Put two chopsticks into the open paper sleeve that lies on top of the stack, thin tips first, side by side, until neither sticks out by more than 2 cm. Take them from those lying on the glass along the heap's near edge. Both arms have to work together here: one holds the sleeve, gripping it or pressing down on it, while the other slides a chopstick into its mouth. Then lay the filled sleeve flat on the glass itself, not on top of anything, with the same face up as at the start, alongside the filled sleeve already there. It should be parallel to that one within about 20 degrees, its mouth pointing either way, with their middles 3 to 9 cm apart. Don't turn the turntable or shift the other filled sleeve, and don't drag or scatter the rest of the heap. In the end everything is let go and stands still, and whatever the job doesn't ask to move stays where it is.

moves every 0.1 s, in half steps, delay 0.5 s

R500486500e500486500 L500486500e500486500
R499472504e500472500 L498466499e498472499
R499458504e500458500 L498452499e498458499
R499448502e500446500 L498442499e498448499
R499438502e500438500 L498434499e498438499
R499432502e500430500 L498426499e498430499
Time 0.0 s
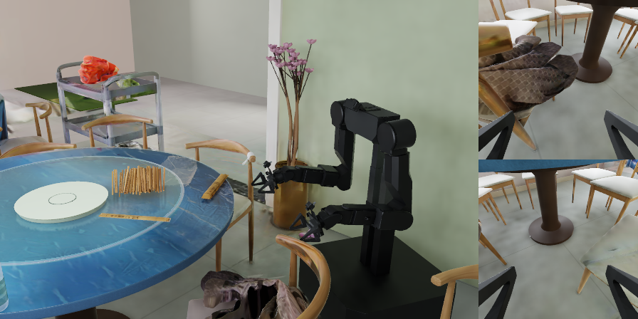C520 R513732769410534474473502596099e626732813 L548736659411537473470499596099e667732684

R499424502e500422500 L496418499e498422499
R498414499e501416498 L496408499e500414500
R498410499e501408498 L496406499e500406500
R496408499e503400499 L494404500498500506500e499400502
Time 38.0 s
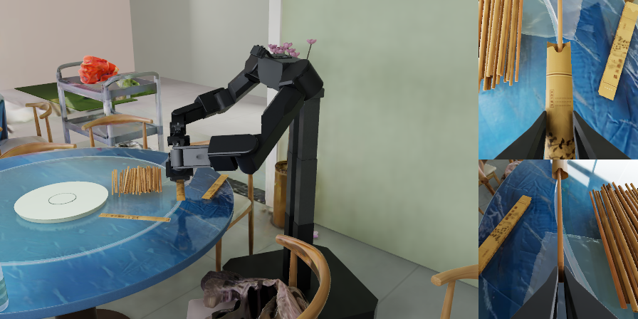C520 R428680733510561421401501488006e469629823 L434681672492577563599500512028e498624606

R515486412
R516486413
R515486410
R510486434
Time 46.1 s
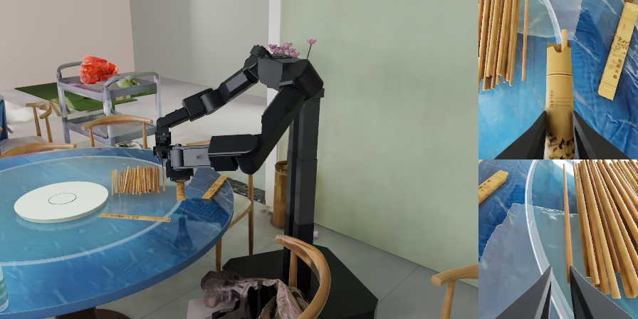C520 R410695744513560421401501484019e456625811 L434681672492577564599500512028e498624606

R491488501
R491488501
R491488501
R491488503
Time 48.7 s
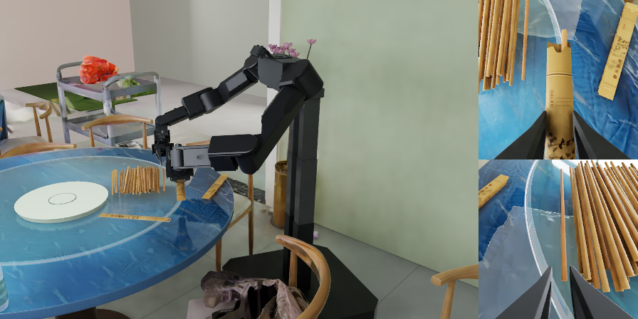C520 R408692744513558419401500484019e455624811 L434681672492577564599500512028e498624606

R505520491
R504514493
R504510495
R504506495
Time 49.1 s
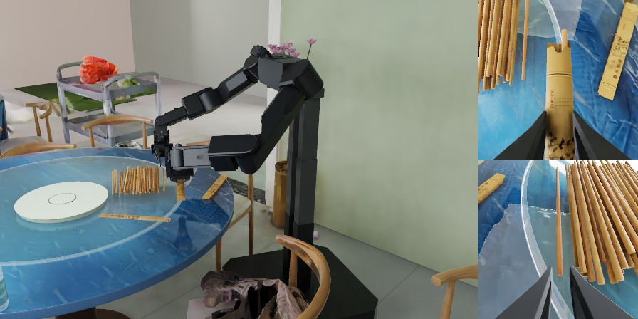C520 R407694745511558419401500486019e455624811 L434681672492577564599500512028e498624606

R504506495
R504506495
R504506495
R504504495
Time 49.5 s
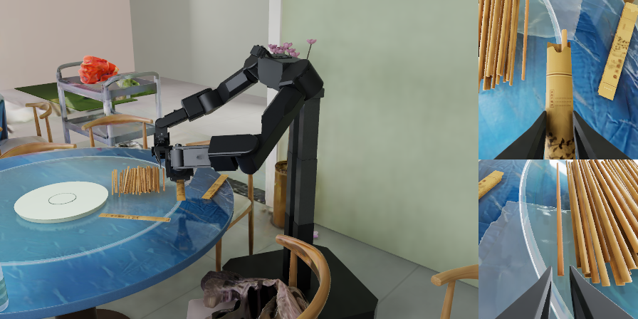C520 R407695745511558419401500486019e454625810 L434681672492577564599500512028e498624606

hold
hold
hold
R500500500500500500481
R500498500500500500481
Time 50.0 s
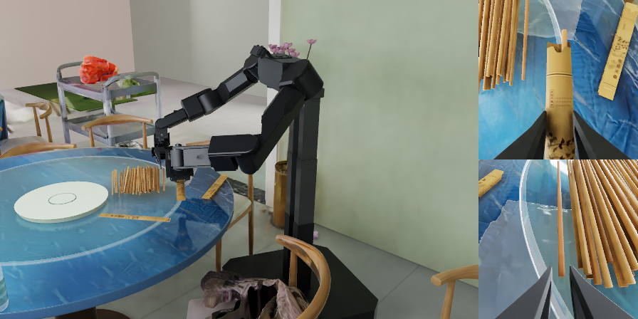C520 R407696744512558420401501486019e454625809 L434681672492577564599500512028e498624606

R500498500500500500494
R500498500500500500495
R500498500500500500495
R500498500500500500495
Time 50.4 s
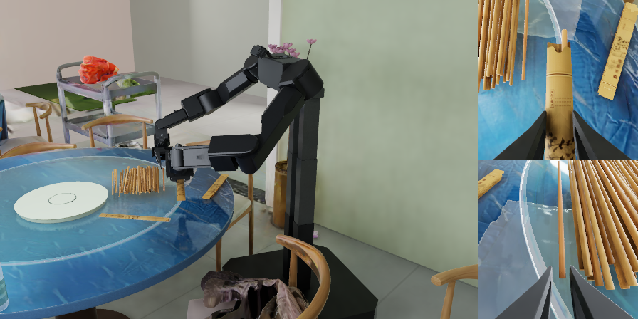C520 R407696744512558420401501485007e454625809 L434681672492577564599500512028e498624606

R500478500
R500460500
R506442508
R510434522495502503495
R526440546
R543452555
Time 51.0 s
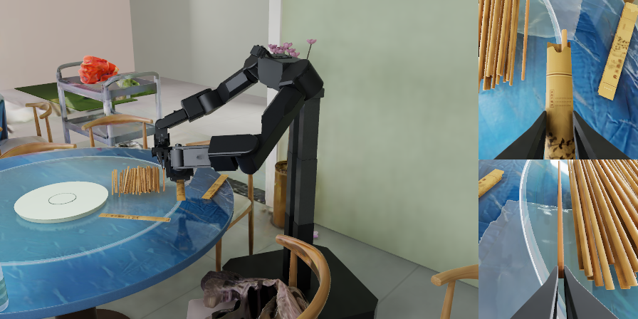C520 R407696744512559421401501485006e455625810 L434681672492577564599500512028e498624606

R549456564498502499495
R544450560
R538464539e534458553
R531480516e520468531
